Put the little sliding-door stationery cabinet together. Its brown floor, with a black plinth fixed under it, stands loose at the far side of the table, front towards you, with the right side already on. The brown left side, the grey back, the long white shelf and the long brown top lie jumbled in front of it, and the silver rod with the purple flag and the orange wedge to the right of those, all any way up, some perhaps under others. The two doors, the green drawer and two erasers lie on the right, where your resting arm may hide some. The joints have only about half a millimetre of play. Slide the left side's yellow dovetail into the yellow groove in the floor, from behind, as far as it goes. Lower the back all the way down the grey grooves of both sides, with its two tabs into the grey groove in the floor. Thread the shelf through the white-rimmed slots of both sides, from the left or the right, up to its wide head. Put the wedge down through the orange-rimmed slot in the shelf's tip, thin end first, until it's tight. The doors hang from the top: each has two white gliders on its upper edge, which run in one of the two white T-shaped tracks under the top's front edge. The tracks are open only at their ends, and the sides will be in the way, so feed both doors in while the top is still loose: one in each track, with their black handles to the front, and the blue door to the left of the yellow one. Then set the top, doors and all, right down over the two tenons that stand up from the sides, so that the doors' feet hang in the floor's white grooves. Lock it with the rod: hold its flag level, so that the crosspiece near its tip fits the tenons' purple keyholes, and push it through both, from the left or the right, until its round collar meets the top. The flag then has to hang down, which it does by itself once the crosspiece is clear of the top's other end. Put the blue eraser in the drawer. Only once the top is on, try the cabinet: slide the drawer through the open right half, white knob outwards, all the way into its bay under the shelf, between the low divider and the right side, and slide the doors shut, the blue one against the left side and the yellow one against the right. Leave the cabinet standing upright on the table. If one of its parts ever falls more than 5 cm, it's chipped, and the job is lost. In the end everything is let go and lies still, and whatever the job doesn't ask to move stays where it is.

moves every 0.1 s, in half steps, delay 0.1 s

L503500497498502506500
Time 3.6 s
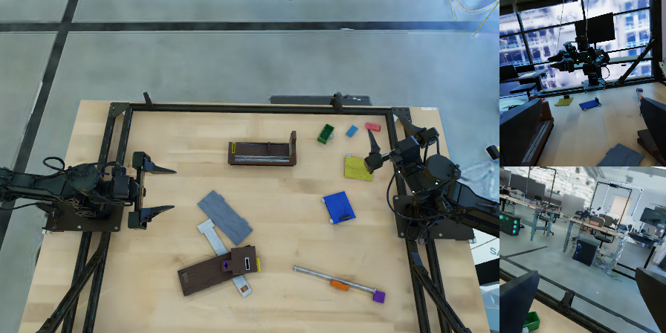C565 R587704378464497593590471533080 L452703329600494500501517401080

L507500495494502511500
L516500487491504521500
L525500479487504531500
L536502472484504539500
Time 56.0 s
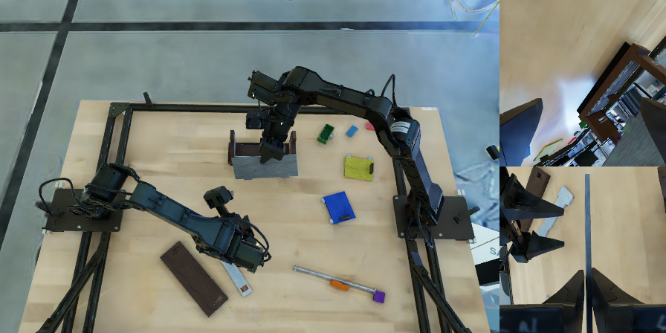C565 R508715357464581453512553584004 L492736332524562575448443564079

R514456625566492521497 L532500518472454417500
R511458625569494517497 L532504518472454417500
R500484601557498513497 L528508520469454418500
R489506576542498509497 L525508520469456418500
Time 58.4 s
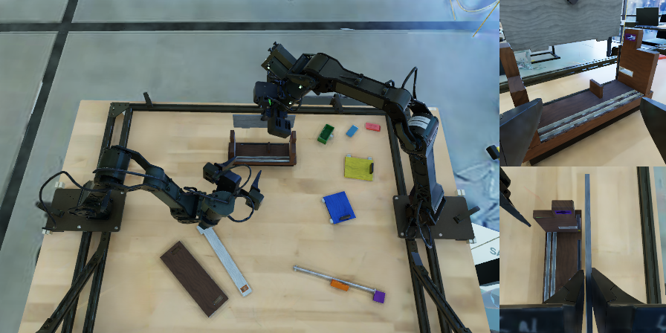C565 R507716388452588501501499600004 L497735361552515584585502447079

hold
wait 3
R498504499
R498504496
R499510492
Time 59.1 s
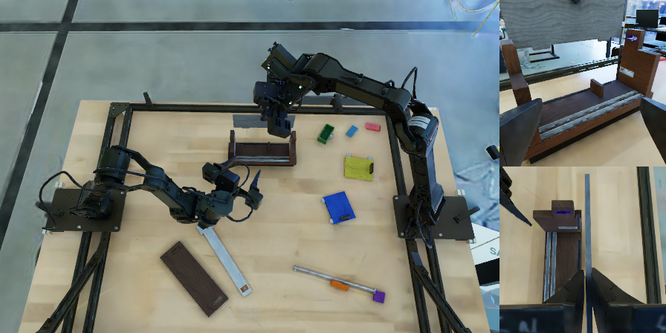C565 R507716387452588501501499600004 L496735361553515584585501447079

R500512487497500500497
R499510489
R499506494
R500504497
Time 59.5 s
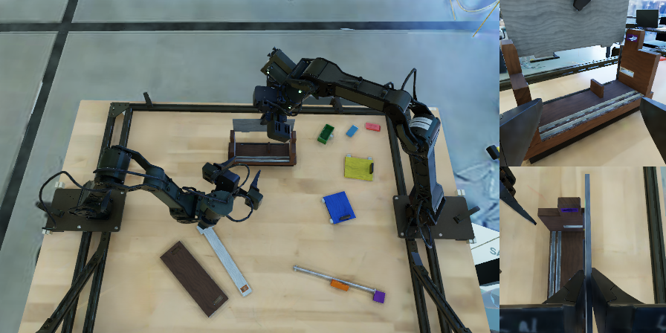C565 R507718385452588500501500600004 L496735361553515584585501447079

hold
hold
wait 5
R500500500499502502497
R500502497
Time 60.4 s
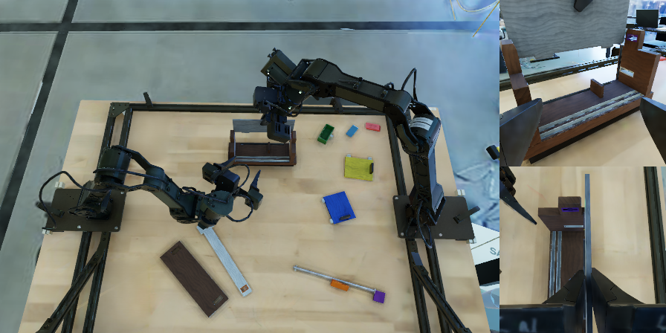C565 R507718385452587500501500600004 L496735361553515584585501447079

hold
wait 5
R499502502
R500504500
R500506500
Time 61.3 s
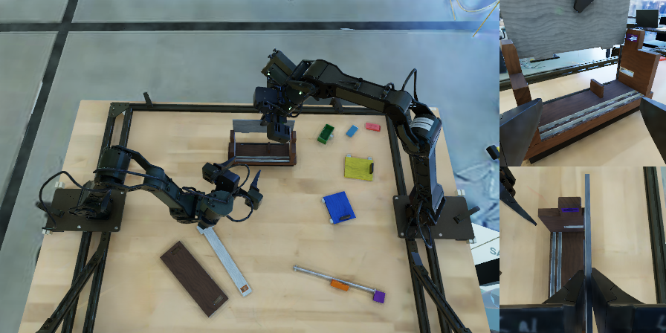C565 R507719385451587500502501600004 L496735361553515584585501447079

R500512500
R499514502
R500514500
R500510500
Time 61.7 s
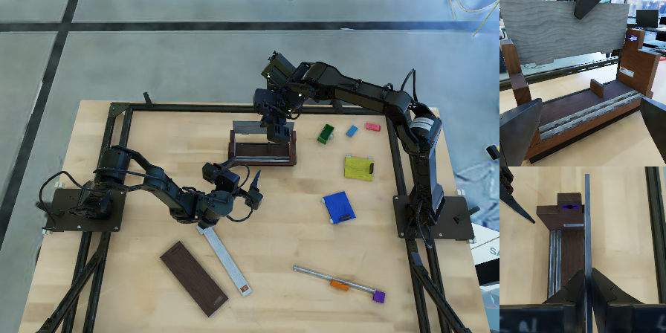C565 R507721385451587500502500600004 L496735361553515584585501447079

R500508500
hold
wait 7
R500504500
R500512500500498497497
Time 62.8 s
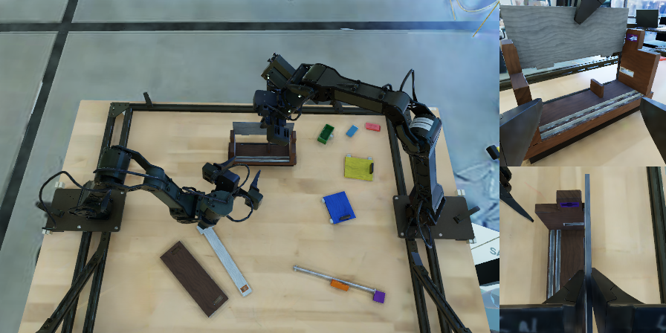C565 R507722385451587500502501600004 L496735361553515584585501447079

R500524500
R502530501
R502538501
R500540503500502497497
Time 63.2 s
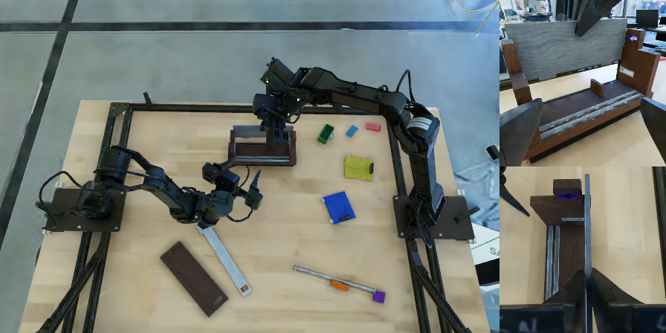C565 R507726385452588500501501600004 L496735361553515584585501447079

R500540500
R502540501
R502534501
R502528501500500497497
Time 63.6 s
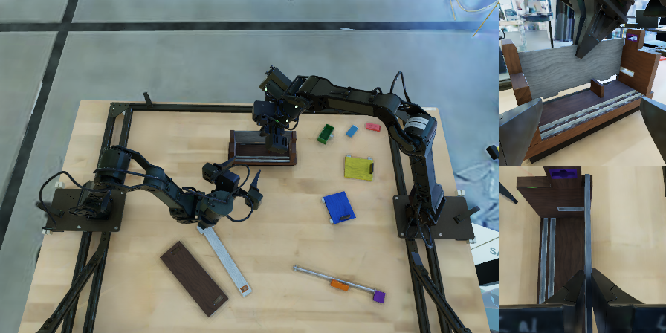C565 R507734385453588500501501600004 L496735361553515584585501447079

R502518501
R502510501
R503508500
R502508501
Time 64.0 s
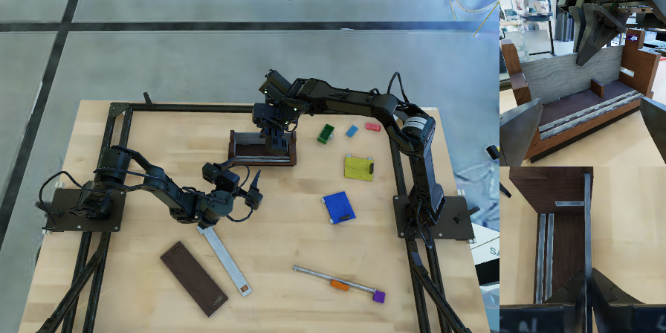C565 R507736385453588500501501600004 L496735361553515584585501447079

R502506501
R503506500
R502506501
R503508500
R503506500
R502506501
R502506501
R502504501
R501506498
R502506501
R503508500
R502506501
R502506501
R502504501
R502504501
R499504502502500501497
R499504502
R500502500500500503497
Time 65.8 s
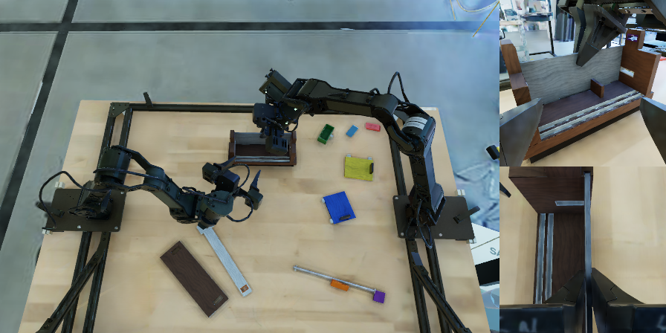C565 R507736385453588500501501600004 L496735361553515584585501447079

hold
hold
hold
hold
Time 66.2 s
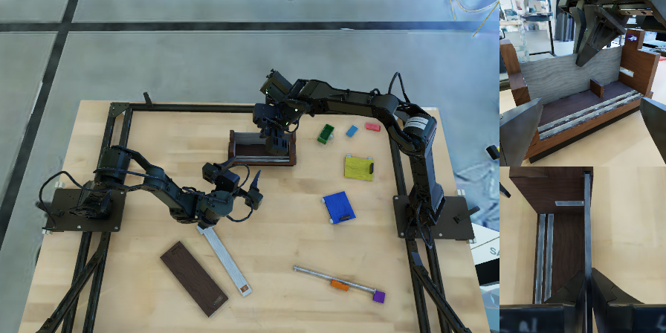C565 R507736385452588500501501600004 L496735361553515584585501447079

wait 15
R500504500500500500514 L509500495502504510500
R500504500500500500511 L516504490505510519500
R500502500498500499507 L529510477508524540481
R500496500 L538516469511532556481
R503492500 L536522460511542569488
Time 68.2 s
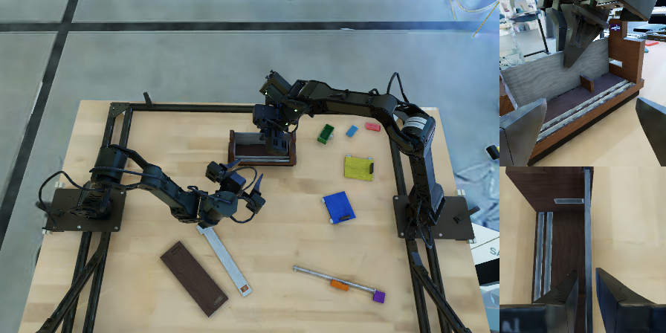C565 R507737385452588500501501600014 L500737358557523579577518438067

R506488499 L530524454510548576500
R510472500502500501500 L512524450509552577500
R517462498 L498524446507554576500
R516466500 L476518447504556573500
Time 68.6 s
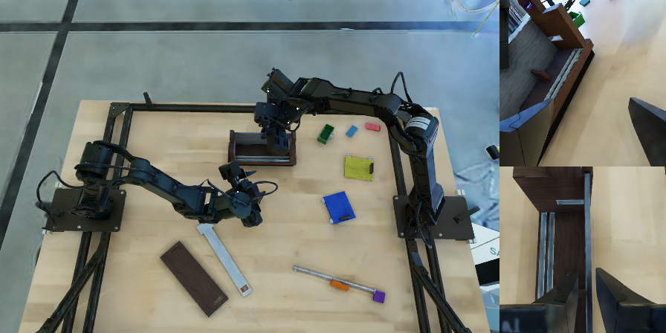C565 R508734385452588500502501600014 L504742349562552560533552421060

R514474499 L463514444502556574500
R507486501 L442506442497558573500
R503492500 L426500442493558572500
L407498439486560571500
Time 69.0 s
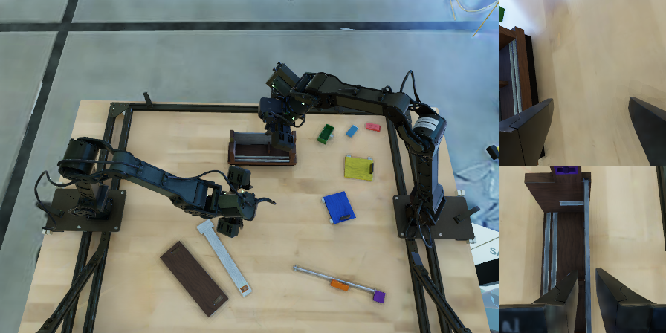C565 R510730385452588500502501600014 L495744337546581536473552419060

L395498439481560570500
L392498442478556562500
L397496449477548553500
L424494463481534536500
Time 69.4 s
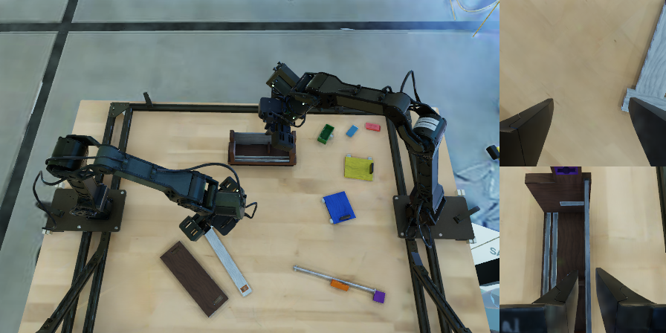C565 R511729385452588500502501600014 L474743326513599510426517434060

L449494477485522524500
L479496488494510511500
L494498495
hold
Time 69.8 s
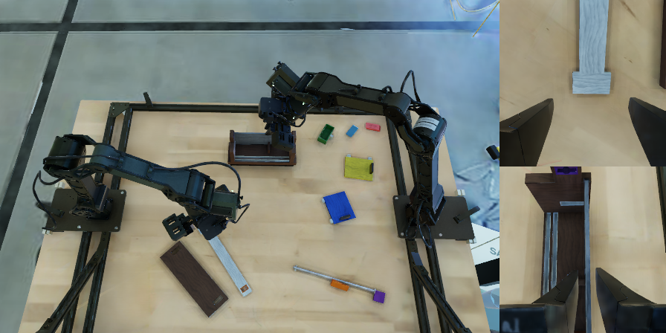C565 R511729385452588500502501600014 L465742321499600501417500444060

hold
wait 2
L502510501
L500522500498498499500
L497542500
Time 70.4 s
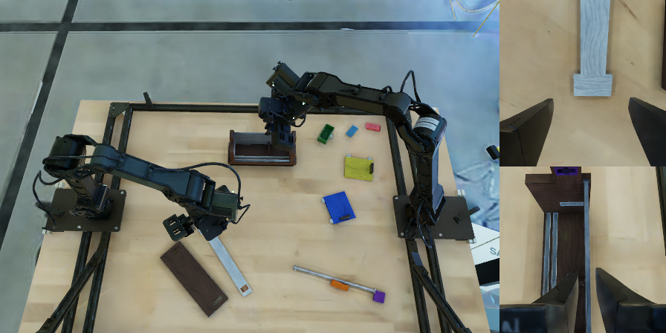C565 R510729385452588500502501600014 L466743321500600501417500444060

L497556500499498502500
L497552500
L498544499
L498528499
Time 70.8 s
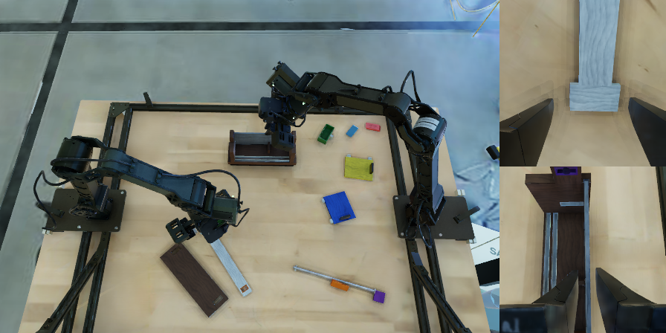C565 R510729385452588500502501600014 L465753321500600501418500443060

L498516499
L498506499
hold
L497502500500500500470
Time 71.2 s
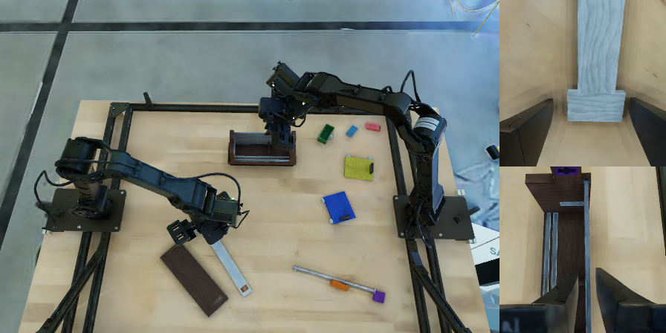C565 R510729385452588500502501600014 L465756321500600501418500443060

L500500500498500499470
L498502499500500500481
L498500499500500500488
L502500501500500500488
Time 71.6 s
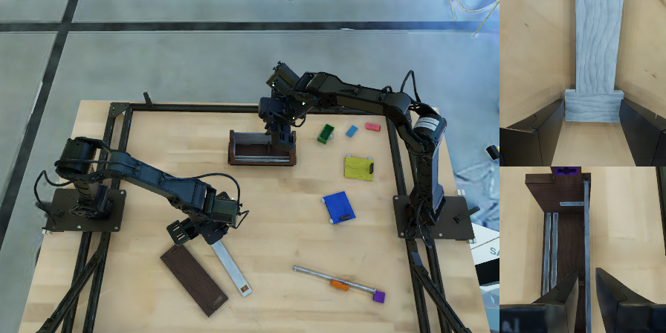C565 R510729385452588500502501600014 L465756321500600500418500443043

L500500500500500500488
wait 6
L500494500
L500486500
L500472513498498499490
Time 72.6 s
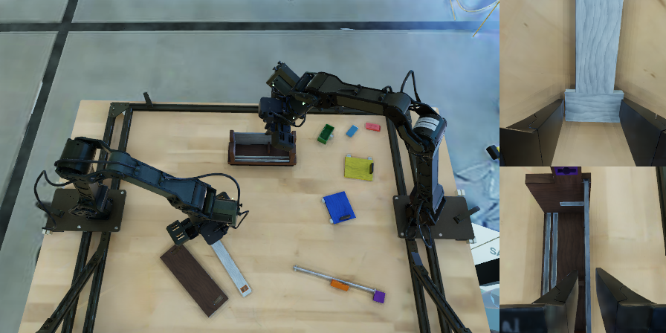C565 R510729385452588500502501600014 L465756321500600500418500443043

L497464526500496497490
L485468563501490498490
L472476588502488501490
L458494605502484501490
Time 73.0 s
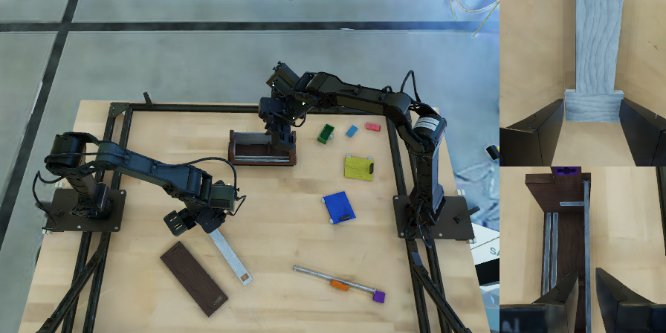C565 R510729385452588500502501600014 L463749329500600500421500439043

L451506604500484500490
L455518580500488500490
L468524551500492500490
L484522520
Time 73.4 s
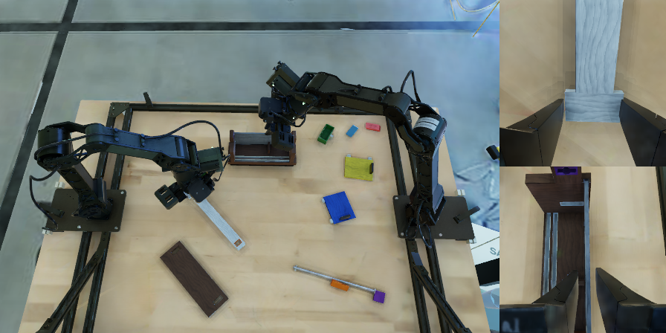C565 R510729385452588500502501600014 L454751347499600500427500431043

L495518506
L500508500
hold
hold
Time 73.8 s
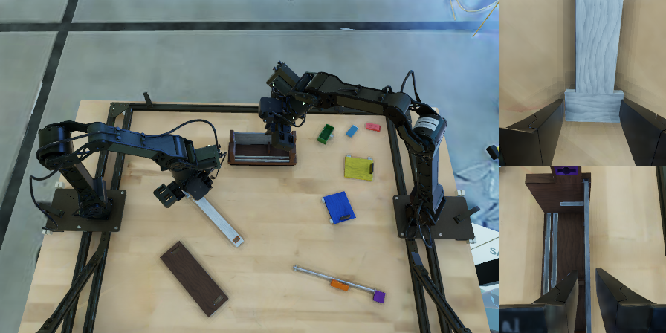C565 R510729385452588500502501600014 L452754349500600500428500430043

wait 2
L500502500
L502506501
L501508498
L500512500
L499510502
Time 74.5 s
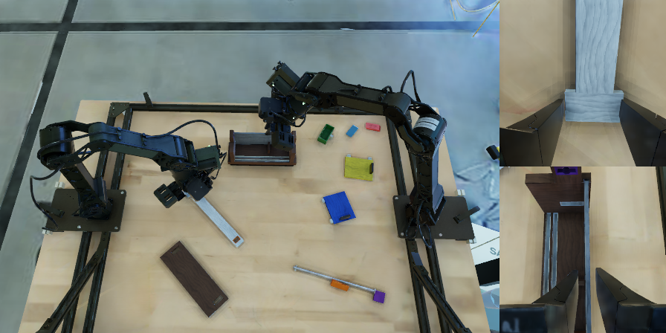C565 R510729385452588500502501600014 L452755349500600500428500431043

L500508500502500501490
hold
hold
hold
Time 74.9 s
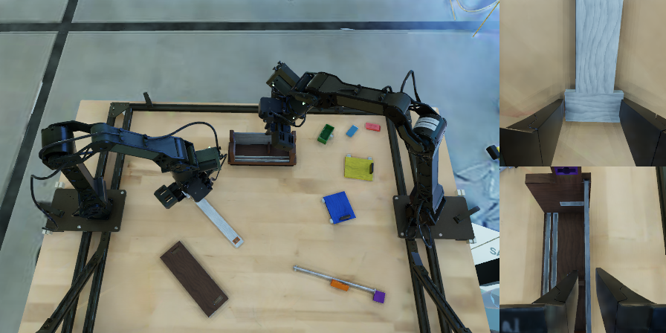C565 R510729385452588500502501600014 L452756349499600501428500431043

hold
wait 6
L500500500500500500514
L500500500500500500512
L500500500500500500509
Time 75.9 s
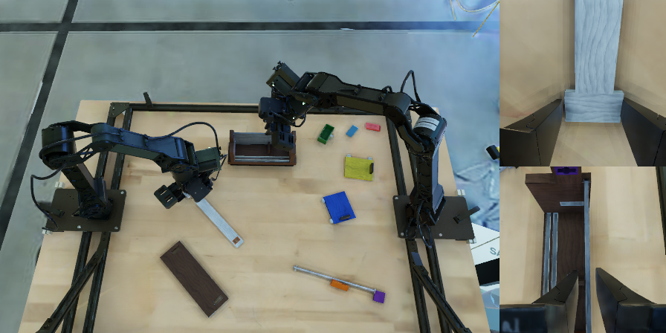C565 R510729385452588500502501600014 L452756349499600501428500431049

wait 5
L500492500
L500484500
L497464503493500496500
L492452506484500492500
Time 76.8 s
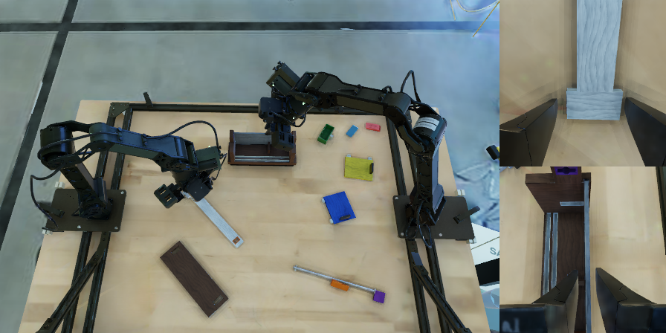C565 R510729385452588500502501600014 L452754349500600500428500431054

L485450511472500477506
L482456516466502469506
L487468513473502470500
L492478509482502478500
